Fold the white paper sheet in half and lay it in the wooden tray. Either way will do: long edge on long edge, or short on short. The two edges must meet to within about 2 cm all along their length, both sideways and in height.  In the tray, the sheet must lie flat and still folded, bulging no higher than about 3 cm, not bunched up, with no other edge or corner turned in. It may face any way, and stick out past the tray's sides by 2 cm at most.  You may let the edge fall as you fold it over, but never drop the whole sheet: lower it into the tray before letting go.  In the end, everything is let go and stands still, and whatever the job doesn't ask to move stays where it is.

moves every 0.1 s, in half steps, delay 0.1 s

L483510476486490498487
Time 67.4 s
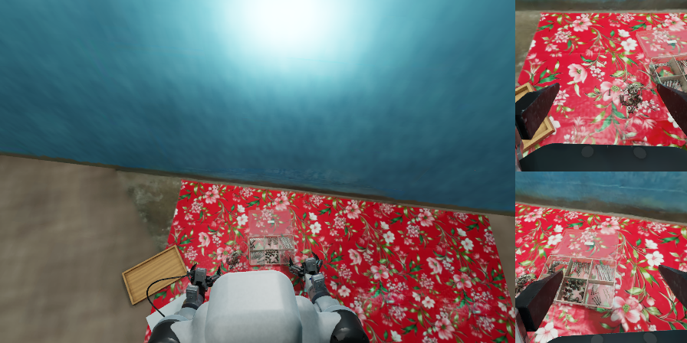C561 R547833330479555581597504522101e583757186 L445835321511560580599499487102e427756176

L465520453473482493487
L459518449471478493477e499482489
L457520451472478495484e489488494
L462522448472480495477
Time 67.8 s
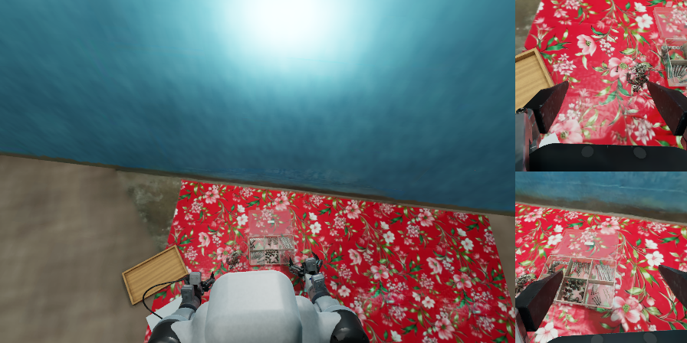C561 R547833330479555581597504522101e583757186 L438840311504574568600493501081e429754175

L459526449470478495484
L461528452471478493477e499510508
L459526456473478493484e428500521
L472514476484490499490
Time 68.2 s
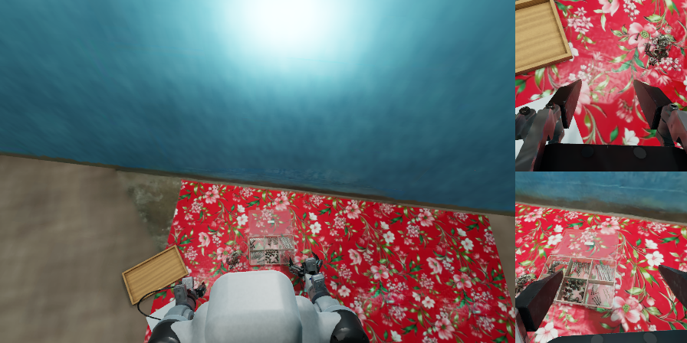C561 R547833330479555581597504522101e583757186 L430847299499587549598490520054e428755175

L479518474482492498484
L473532458473482493486e413494535
L462538454470480495486
L462540454470480495493
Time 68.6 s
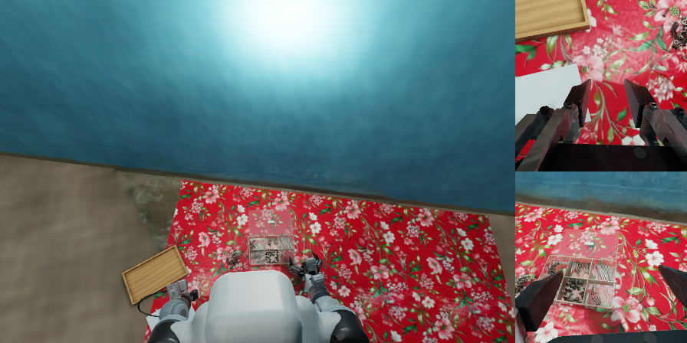C561 R547833330479555581597504522101e583757186 L425852291498594533594491533036e412754181

L474524475484490499500e444492532
L474520481487492500500e460498527
L482528469480488496500
L475528473482488496500
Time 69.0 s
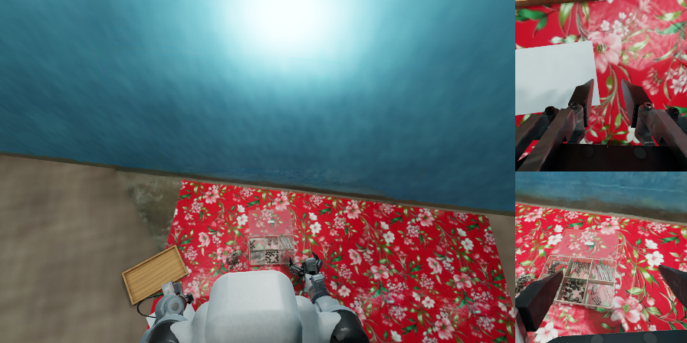C561 R547833330479555581597504522101e583757186 L420858283498598518590494543031e402754187

L484514491490492499500e462494526
L485512489492494499500e450486530
L487514488490494499500
L486516483490494499500
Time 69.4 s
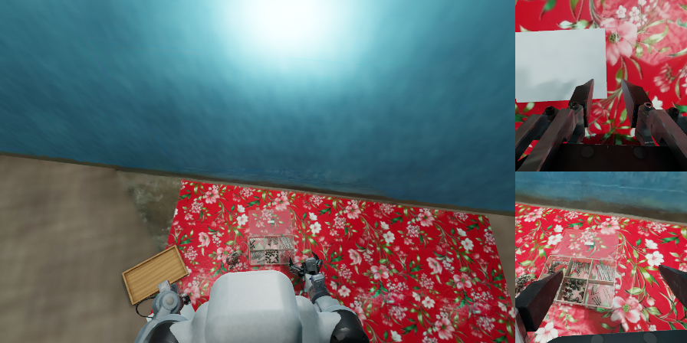C561 R547833330479555581597504522101e583757186 L417861280499600509587496549031e397754192

L490512491494496498500e460486527
L490512491494494500500e447478534
L490510491494496500500
L495510490492496498500
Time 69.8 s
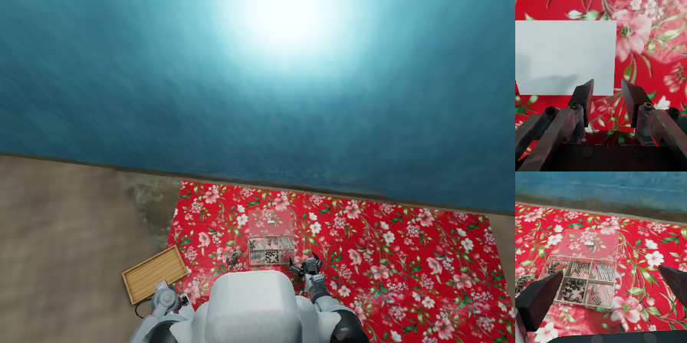C561 R547833330479555581597504522101e583757186 L415864277500600504585498553031e391751197

L490510491492496499500e463484530
L490506497e451472537
L494502498
L503502499
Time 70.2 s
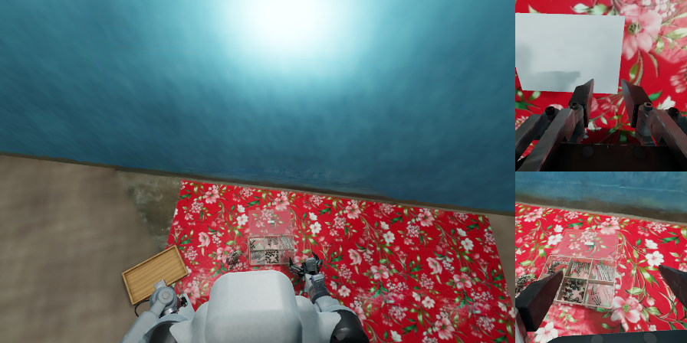C561 R547833330479555581597504522101e583757186 L414865276500600500584500555031e385749201

hold
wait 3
L510528507
L520556515500502500500
L518544508e489516534
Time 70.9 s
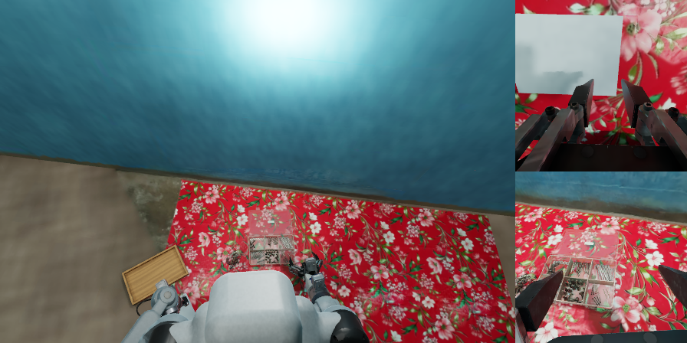C561 R547833330479555581597504522101e583757186 L415869277500600500584500554031e385751203

L513546506501502498500e484508539
L506554508
L508548501
L506538502497502501500e498516525
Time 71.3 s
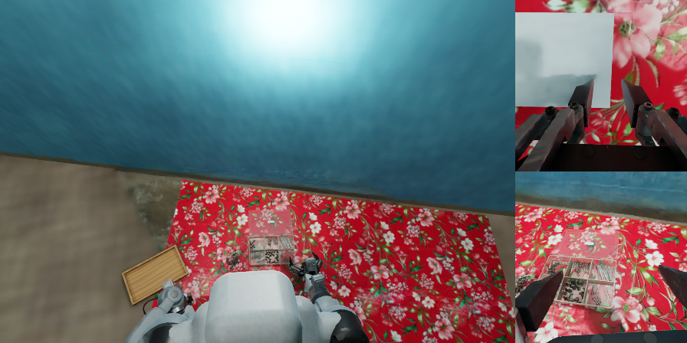C561 R547833330479555581597504522101e583757186 L418879279501600500585499553031e385756209

L501536503e493510529
L499532502
L500528500
L504522499
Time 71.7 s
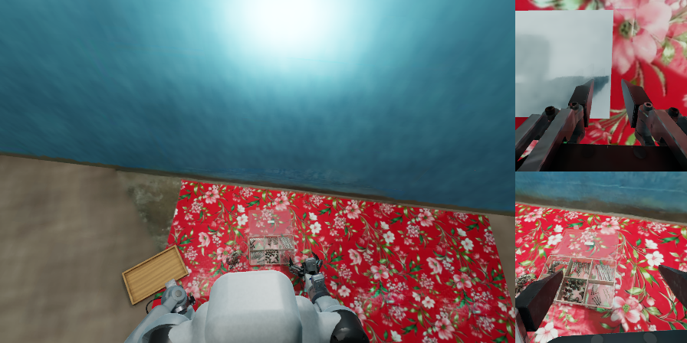C561 R547833330479555581597504522101e583757186 L418885279500600500585500552031e386759213

L503518499e493500515
L502516501e490498518
L497514501
L500514500
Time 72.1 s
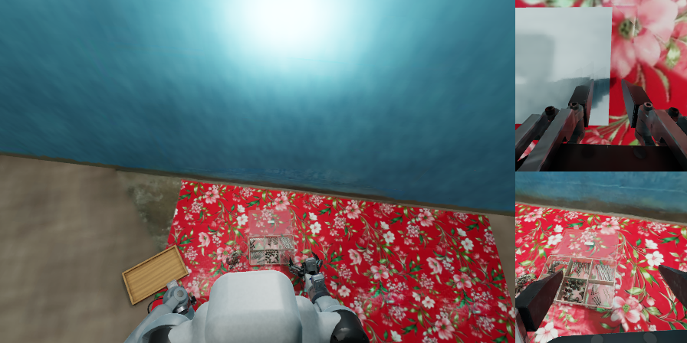C561 R547833330479555581597504522101e583757186 L419889279500600500585500552031e385760216

L500514500
L503508499
L503504499e494496505
Le494496505
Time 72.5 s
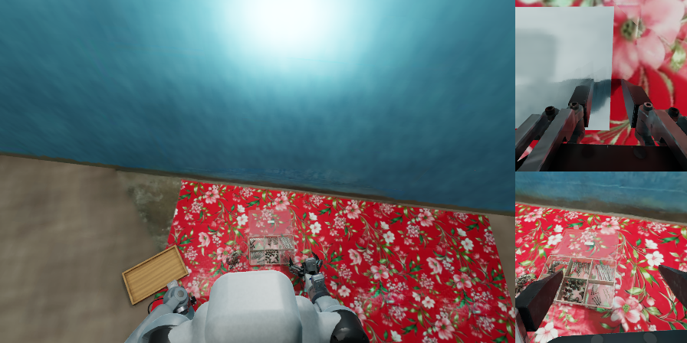C561 R547833330479555581597504522101e583757186 L418891279500600500585500552031e386761216

hold
hold
hold
L503500499501502498470
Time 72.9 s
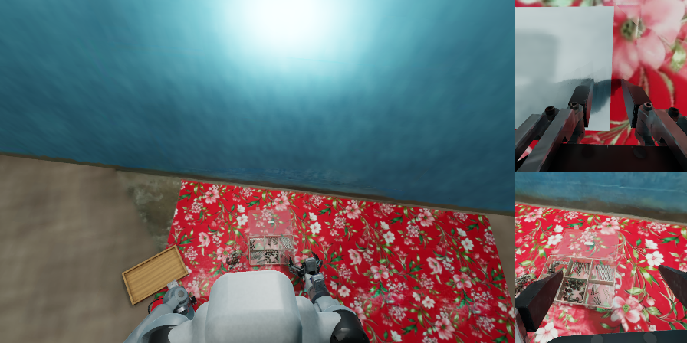C561 R547833330479555581597504522101e583757186 L418891279500600500585500552031e385760217

L503500499501502498470
L506500500501500498481
L501502498500500500493
L501502498500500500493
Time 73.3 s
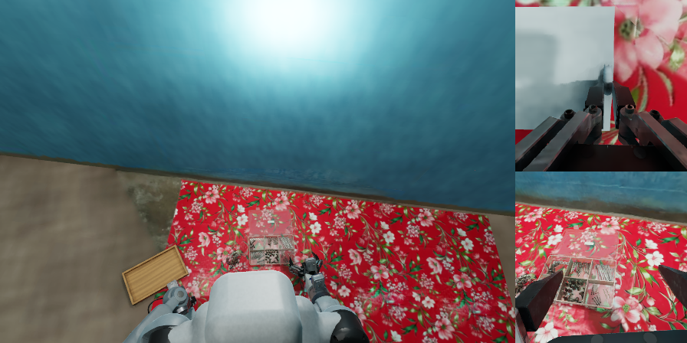C561 R547833330479555581597504522101e583757186 L419891280501600500586499552008e385760217

L501500498500500500493
hold
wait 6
L499478497504500495493
L497458495507500490493
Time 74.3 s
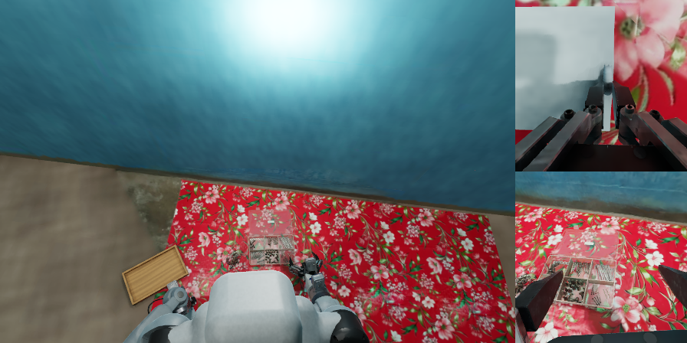C561 R547833330479555581597504522101e583757186 L419890279502600501586498552008e384758217

L483438493511500485493
L482428490513500479493
L464426480513502479493
L458428472514502477493
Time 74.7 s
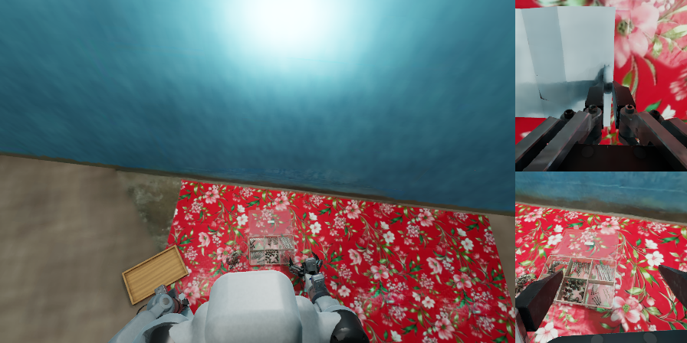C561 R547833330479555581597504522101e583757186 L416878278515598509584482551008e374740215

L443438463513502479493
L432450455511502478493
L428472450508500482493
L426488449507500485493
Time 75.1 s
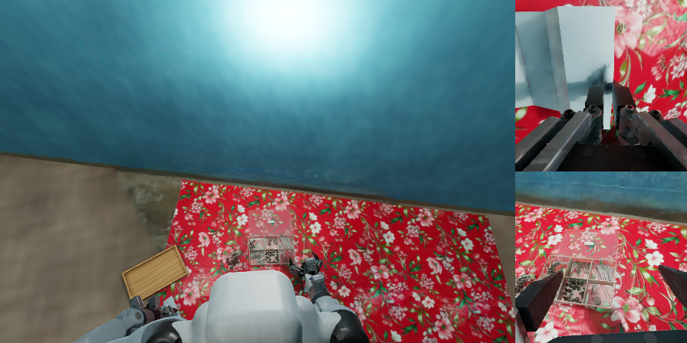C561 R547833330479555581597504522101e583757186 L406866272533592520579461548008e363714223

L438494457506500487493
L436506463508500488493e505508478
L434514464509500486493e511532457
L436518465507498490493
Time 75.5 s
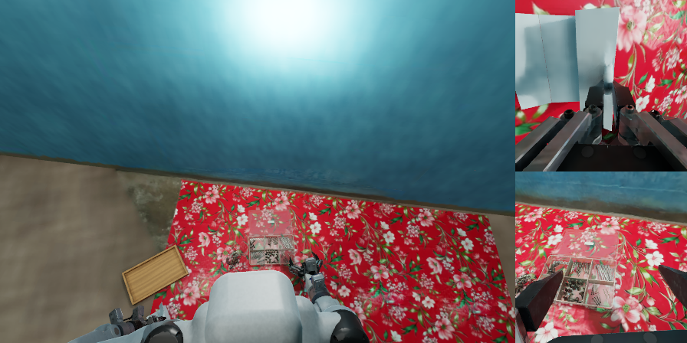C561 R547833330479555581597504522101e583757186 L396864264544586526574449544008e363710225

L436528476505498497493
L439538474
L450534480
L457542484
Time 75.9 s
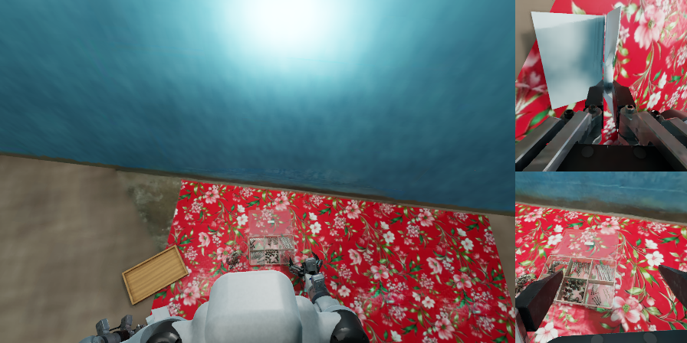C561 R547833330479555581597504522101e583757186 L385870258547584528572445543009e366719217

L459552483
L468540488
L473540493
L477548495
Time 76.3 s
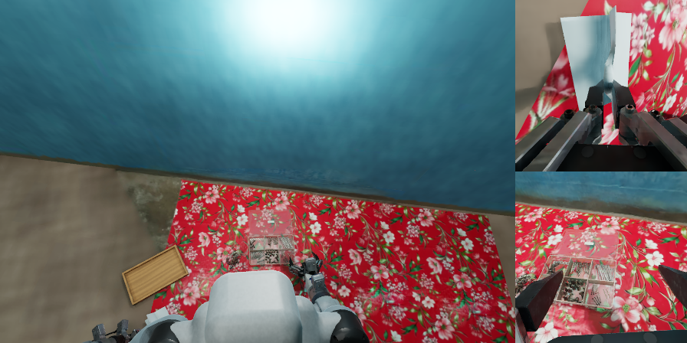C561 R547833330479555581597504522101e583757186 L379879254547584528572445543009e370730213

L483548495
L484540497
L494526500500498500523
L503510503501498498523
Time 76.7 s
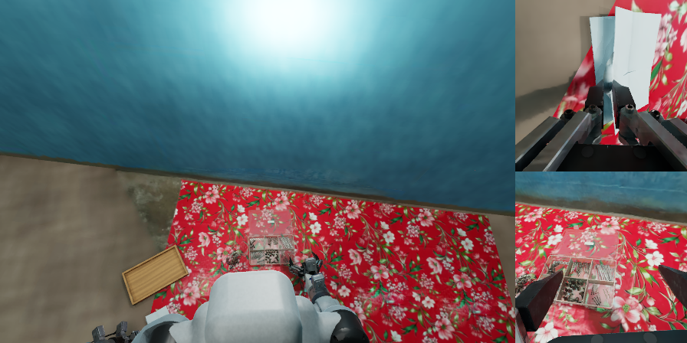C561 R547833330479555581597504522101e583757186 L376887253547584528572445543010e373740213

L495500503500500500518
L497498501500500500505
L499498502
hold
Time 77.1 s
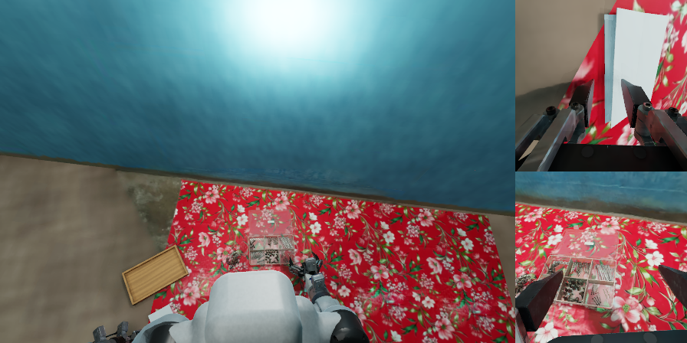C561 R547833330479555581597504522101e583757186 L376888253547584528572445543030e374741213

hold
L490490499491500514500
L483480495482500530500
L506470502482502530500
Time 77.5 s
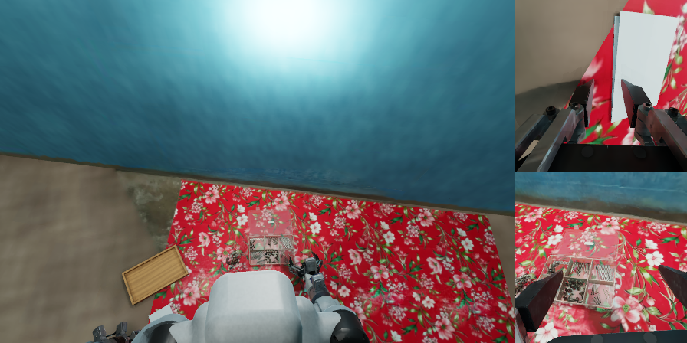C561 R547833330479555581597504522101e583757186 L372887252539589524576454547030e372736213

L527470507483504526500
L531472508481502527500
L527472513482502530500
L533474515483502528500
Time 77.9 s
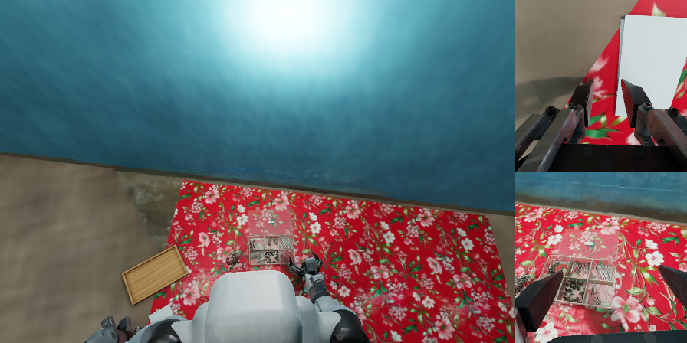C561 R547833330479555581597504522101e583757186 L372882251515598510584482552030e367722215

L531474514481502527500e501500498
L524484516491502514500e504506493
L520494517
hold
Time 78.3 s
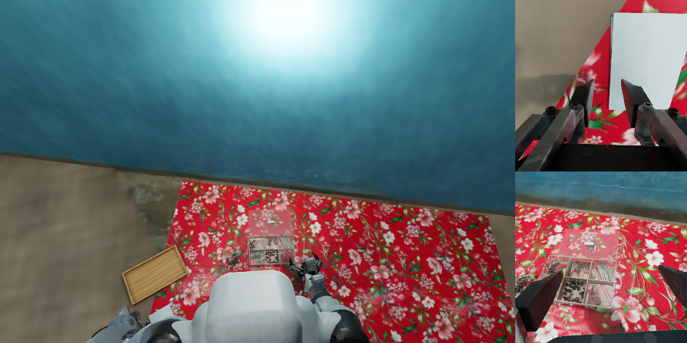C561 R547833330479555581597504522101e583757186 L376878253500600500586500551030e367721216

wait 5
L508520502
L511538504500502500500
L507532498
L500526500
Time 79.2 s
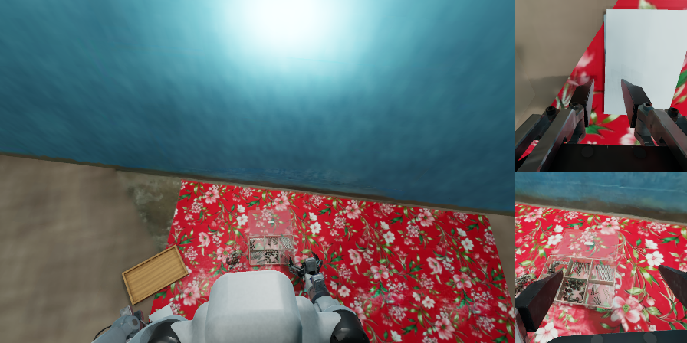C561 R547833330479555581597504522101e583757186 L378882254501600500586499551030e368726213

L498526499
L499526497
L496520499500502500500
L499516497
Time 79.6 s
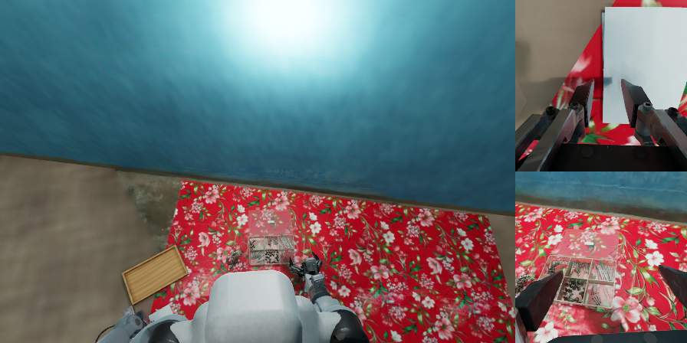C561 R547833330479555581597504522101e583757186 L378887254501600500586499551030e371731212

L499516496
L501516498
L498516499
L498514499
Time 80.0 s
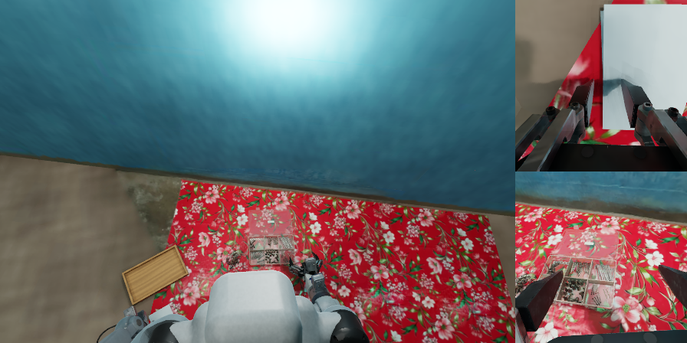C561 R547833330479555581597504522101e583757186 L378890254501600501586499550030e372734211

L499508497
L499504497
L499502497
L499502497
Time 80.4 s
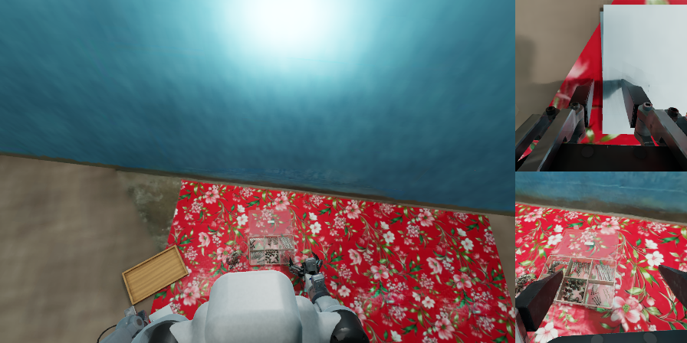C561 R547833330479555581597504522101e583757186 L378891254501600500586499550030e372735211

L499502497
L499502497
L499502497
L499502497
L499502497
L499502497
L499502497
L499502497
L499502497
L499502496499500502470
L499502496499500502470
L494502494497500501481
L501502498498502499492
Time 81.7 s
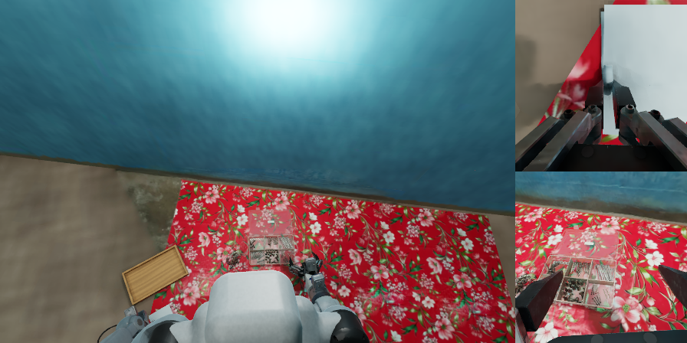C561 R547833330479555581597504522101e583757186 L378891254500600500586500550009e372735211

L501502498500500500492
L501502496500500500492
hold
hold
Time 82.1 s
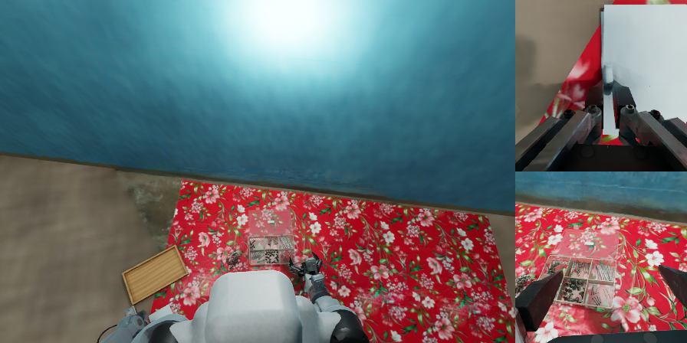C561 R547833330479555581597504522101e583757186 L378891254500600500587500550009e372735212

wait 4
L504474499499516502492
L510446503501530503492
L510432514503536505492
L514432515501536504492
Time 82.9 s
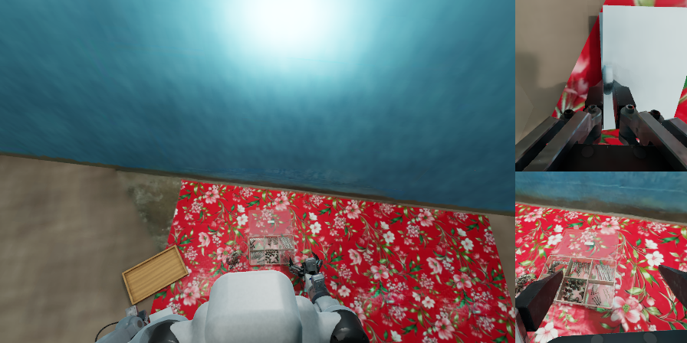C561 R547833330479555581597504522101e583757186 L379884254498600500593501538009e369728215

L514432517501536503492
L509432519501538503492
L507434523501538503492
L510438528501536503492
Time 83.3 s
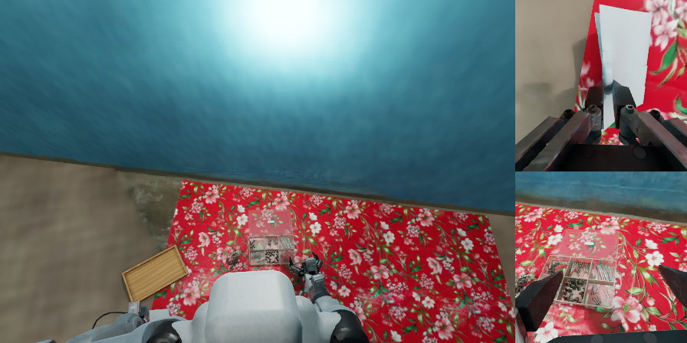C561 R547833330479555581597504522101e583757186 L379870258495600502599504513009e362711233

L509446532499538504492e515428706
L503452530497540503492e526444636
L497460543499536504492
L492468558501536504492
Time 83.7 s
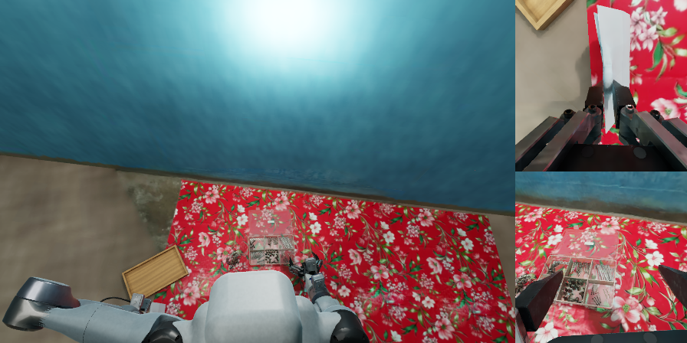C561 R547833330479555581597504522101e583757186 L379860266493600504599507486009e364697267

L492478567501536503492
L491484568503536503492
L485488573503536505492
L488492572503536505492
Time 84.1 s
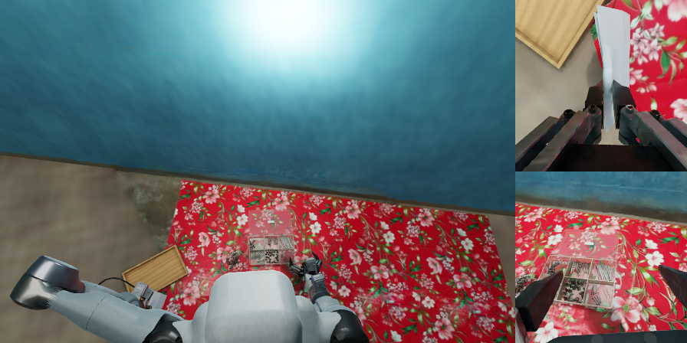C561 R547833330479555581597504522101e583757186 L377856278492599507591510461009e368691278

L487498574503536505492e514494530
L488500570501536504492e514498528
L488502576503534505492
L488502576503536505492
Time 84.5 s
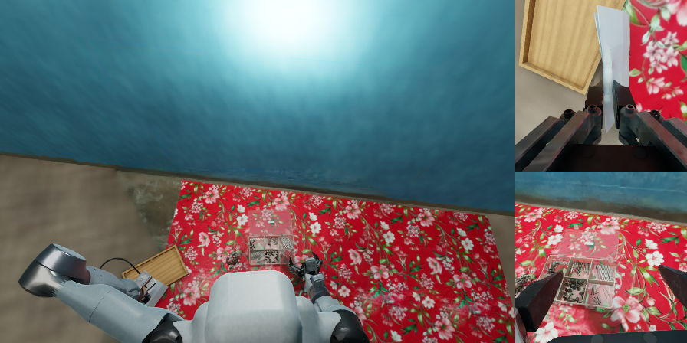C561 R547833330479555581597504522101e583757186 L375855292491599509578513438009e372690285

L496502545501522503492
L496502541501518503492
L497502541501522503492
L498500554504522501492e511502518
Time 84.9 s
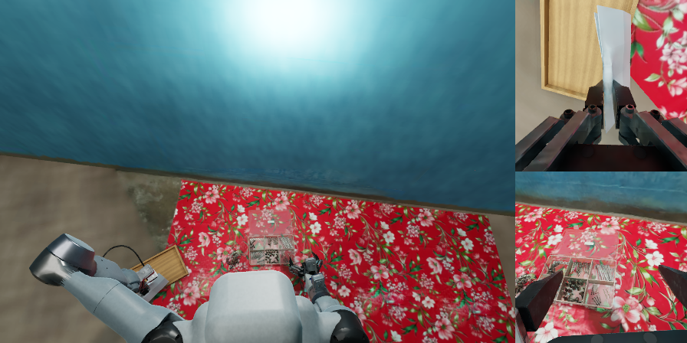C561 R547833330479555581597504522101e583757186 L373856302491599511565515425009e375690291

L501502530502512501492e505502506
L498502525501510503492
L500500525501512503492
L501500530502512501492
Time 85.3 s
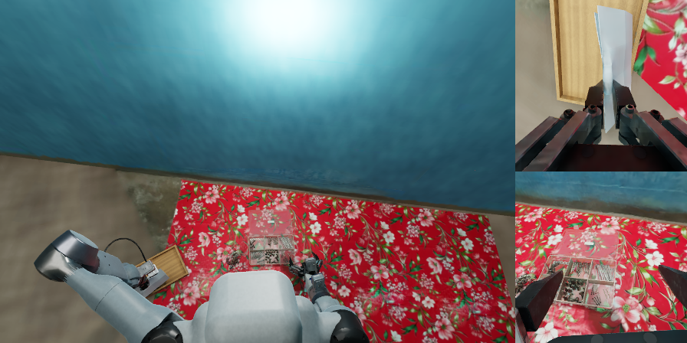C561 R547833330479555581597504522101e583757186 L372856307491599513557516420009e377691293

L503500524500510500492
L502500521500510500492
L503500522502510501492
L503502522502508501492
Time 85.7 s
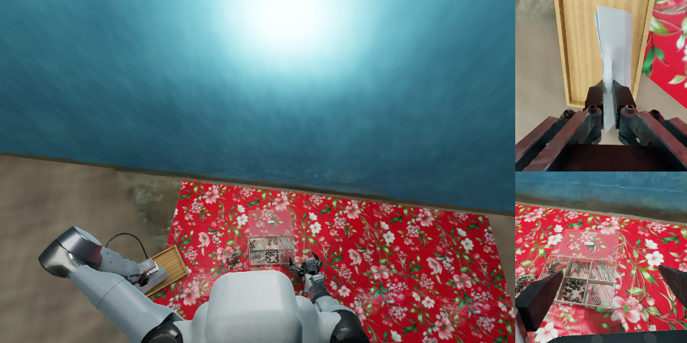C561 R547833330479555581597504522101e583757186 L372856311491599514551516416009e378691296

L504500520502508501492
L503500516
L506500508
L506500506
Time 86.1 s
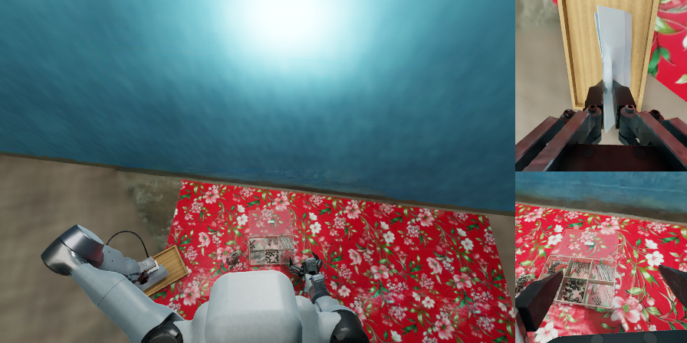C561 R547833330479555581597504522101e583757186 L372856313491599514548517414009e379691297

L506500506
L506500506
L506498506
L505498506
L503500503
L503500503
L503500503
L503498505
L503498505
L501500503
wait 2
L495528509
L488556513500498500492
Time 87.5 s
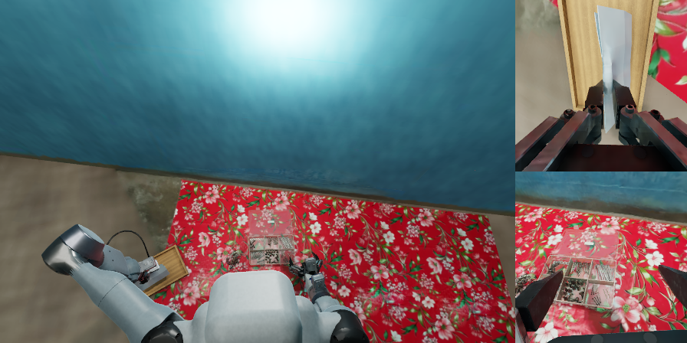C561 R547833330479555581597504522101e583757186 L372857314491599515548517414009e379692298

L487546508
L487546515
L486558525
L488542519
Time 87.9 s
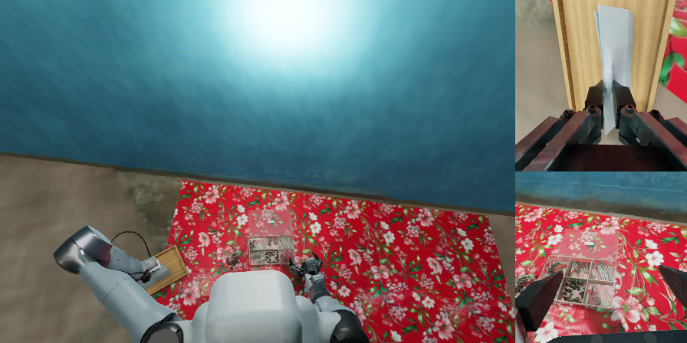C561 R547833330479555581597504522101e583757186 L370868317492599515548517414009e380702300

L485538522e502540501
L482548530e505550504
L484534524
L485526522
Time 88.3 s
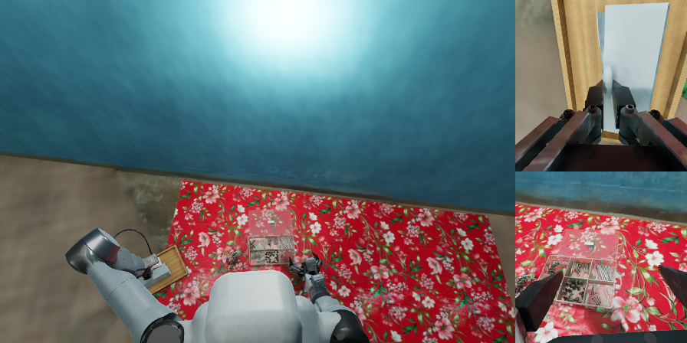C561 R547833330479555581597504522101e583757186 L368877321491599514548517414009e381712301

L486526525
L486526525
L493520508
L494518506
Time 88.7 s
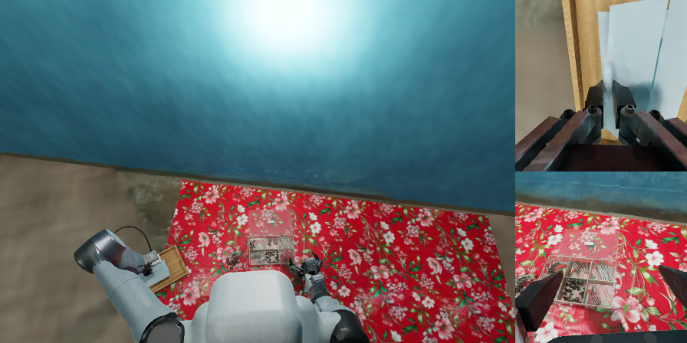C561 R547833330479555581597504522101e583757186 L365881326491599515548517414009e383717303

L494516511
L496514511
L495512509
L496512507e515516511
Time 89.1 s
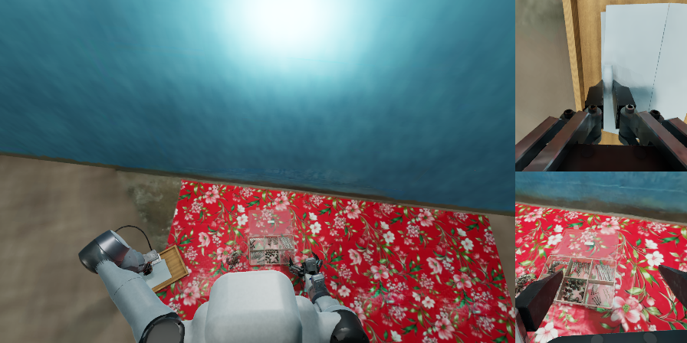C561 R547833330479555581597504522101e583757186 L364884328491599515548517414009e385721303

L498514506e517516514
L495514503
L494510498
L497504501
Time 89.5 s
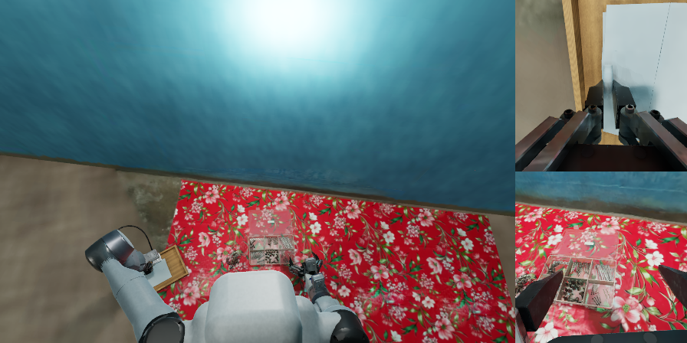C561 R547833330479555581597504522101e583757186 L363887328491599515548517414009e387724305

hold
hold
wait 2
L502500501500500500514
L500500500500500500514
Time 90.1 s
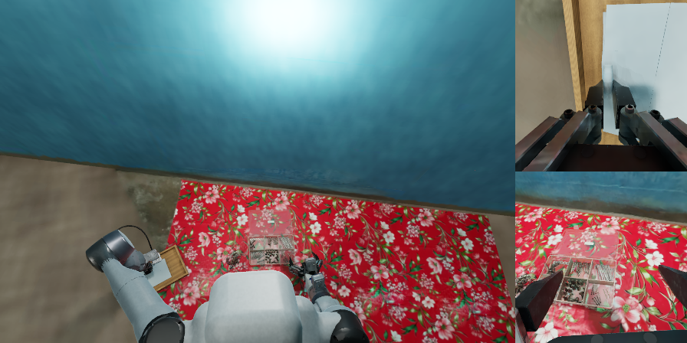C561 R547833330479555581597504522101e583757186 L363887329491599515548517414010e387724305

L500500500500500500512
hold
hold
hold
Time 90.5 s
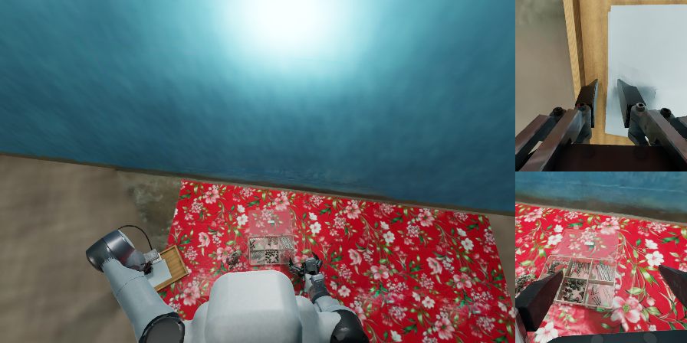C561 R547833330479555581597504522101e583757186 L363887329491599515548517414022e387724305

hold
L501480498
L501460498
L497436495500500500528
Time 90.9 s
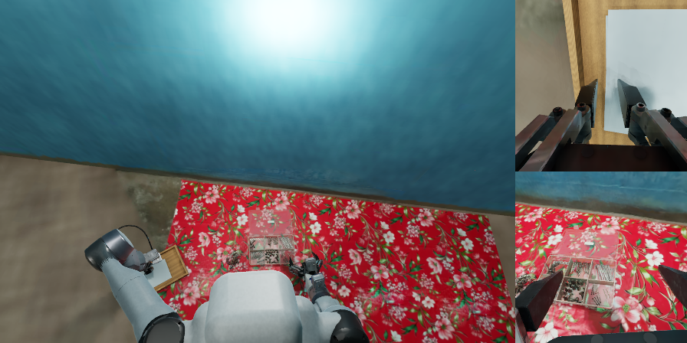C561 R547833330479555581597504522101e583757186 L364885329492599514548517414022e386721305

L502422488500500500528
L510414476500498500540
L520412464500498500535
L515448473500500500524
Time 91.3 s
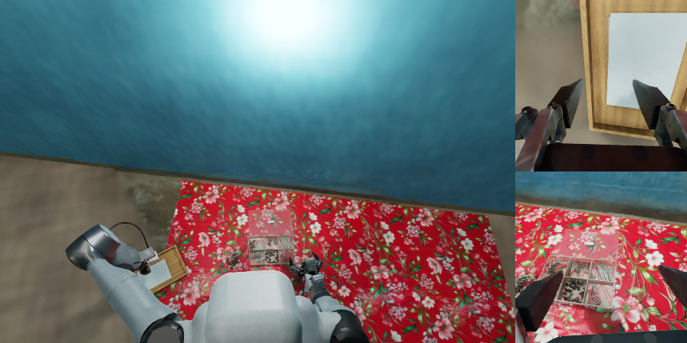C561 R547833330479555581597504522101e583757186 L365869326491599515548517414063e382707303

L507484490501500498510
L499498497
L494498498
L496498499
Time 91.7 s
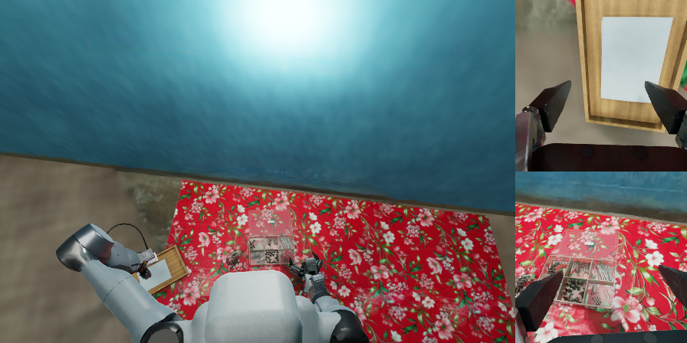C561 R547833330479555581597504522101e583757186 L367865324492599515549517414080e381701301

L496498499
L496498499
L496500499
L497500497
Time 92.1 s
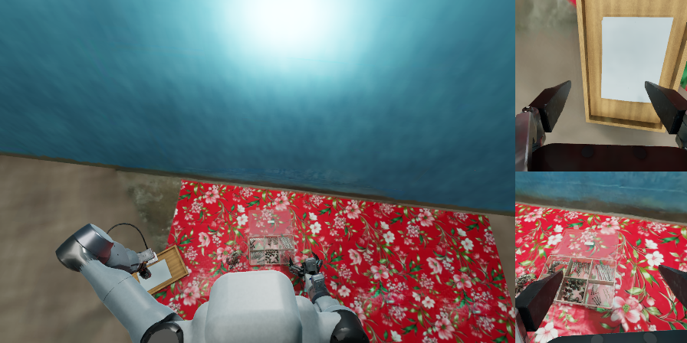C561 R547833330479555581597504522101e583757186 L367865324492599515549517414080e381700301

hold
hold
hold
hold
